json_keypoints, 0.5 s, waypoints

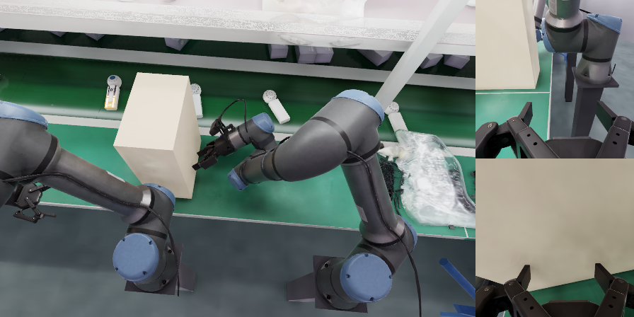R 375 220 65, -30 81 -51, 86 0 -51, 88. L 155 606 148, 0 -94 -34, -100 0 0, 88. Camera -91 40 1015, 46 2 -89, 8 -100 2
{"right": {"points": [411.0, 122.9, 126.6, 328.9, 219.9, 92.6, 421.6, 219.5, 38.0]}, "left": {"points": [154.3, 719.4, 188.9, 101.0, 606.3, 148.2, 208.6, 606.7, 148.4]}}

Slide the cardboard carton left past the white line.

{"right": {"points": [410.8, 149.1, 143.2, 328.7, 246.0, 109.2, 421.6, 246.1, 55.0]}}
